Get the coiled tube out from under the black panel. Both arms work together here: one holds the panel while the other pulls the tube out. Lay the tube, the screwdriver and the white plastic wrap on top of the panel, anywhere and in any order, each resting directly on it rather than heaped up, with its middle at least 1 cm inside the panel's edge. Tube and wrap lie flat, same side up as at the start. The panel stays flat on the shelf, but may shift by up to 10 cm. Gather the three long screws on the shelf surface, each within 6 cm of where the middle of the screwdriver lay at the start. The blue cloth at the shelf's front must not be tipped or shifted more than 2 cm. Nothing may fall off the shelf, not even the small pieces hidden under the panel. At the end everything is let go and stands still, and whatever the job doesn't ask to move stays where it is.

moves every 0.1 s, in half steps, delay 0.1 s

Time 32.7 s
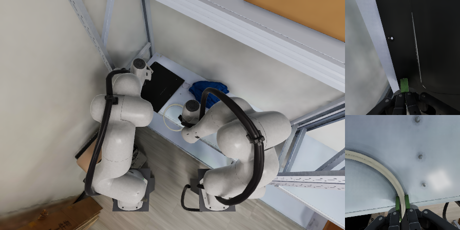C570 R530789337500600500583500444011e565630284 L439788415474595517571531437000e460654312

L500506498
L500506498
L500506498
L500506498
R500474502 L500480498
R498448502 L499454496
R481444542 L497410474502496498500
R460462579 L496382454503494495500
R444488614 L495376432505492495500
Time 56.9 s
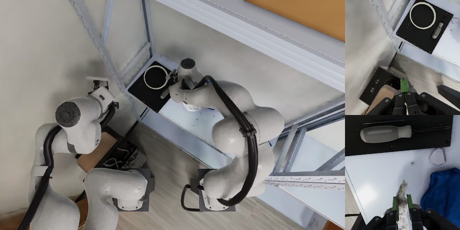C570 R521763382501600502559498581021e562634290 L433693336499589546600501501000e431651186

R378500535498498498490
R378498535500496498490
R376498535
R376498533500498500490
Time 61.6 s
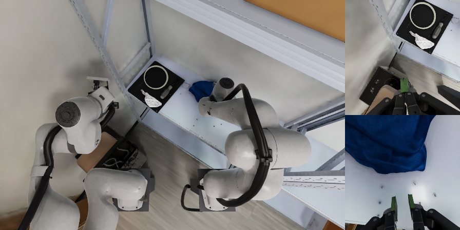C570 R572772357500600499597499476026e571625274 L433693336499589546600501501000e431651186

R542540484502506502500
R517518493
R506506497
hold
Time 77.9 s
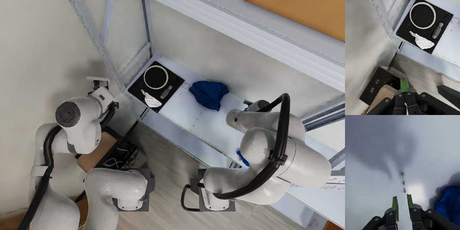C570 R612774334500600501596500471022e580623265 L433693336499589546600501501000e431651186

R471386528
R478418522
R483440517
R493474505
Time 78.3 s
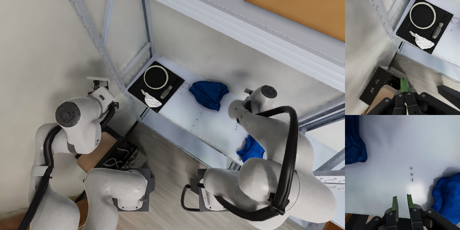C570 R606754340500600501596501471022e575621247 L433693336499589546600501501000e431651186

R500492500
hold
hold
hold
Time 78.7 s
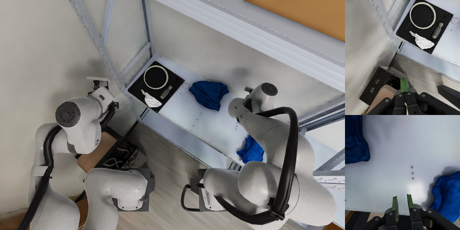C570 R605751340500600500596501471022e575621245 L433693336499589546600501501000e431651186

hold
hold
hold
hold
hold
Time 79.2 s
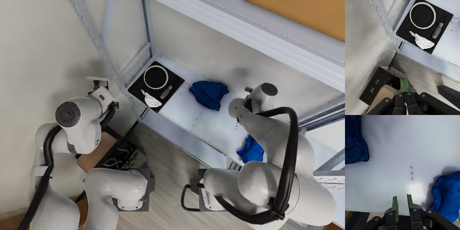C570 R606751340500600500596500471022e575621245 L433693336499589546600501501000e431651186

hold
hold
hold
hold
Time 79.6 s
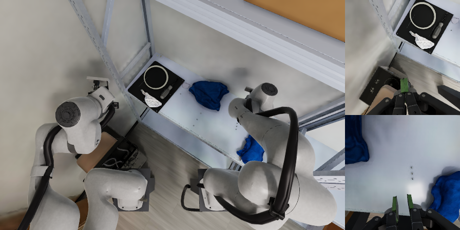C570 R606751340500600500596500471022e575621245 L433693336499589546600501501000e431651186

hold
hold
hold
hold
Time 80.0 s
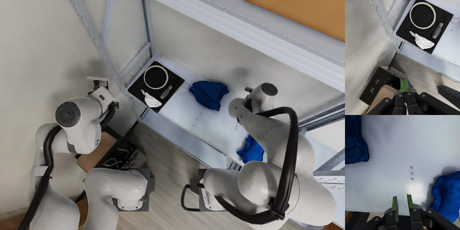C570 R606751340500600500596500471022e575621245 L433693336499589546600501501000e431651186

hold
hold
hold
hold
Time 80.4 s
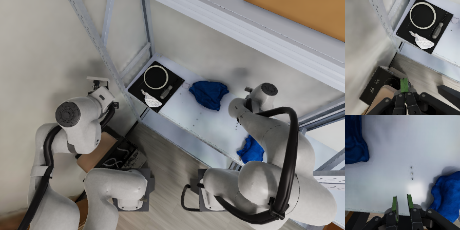C570 R606751340500600500596500471022e575621245 L433693336499589546600501501000e431651186

done
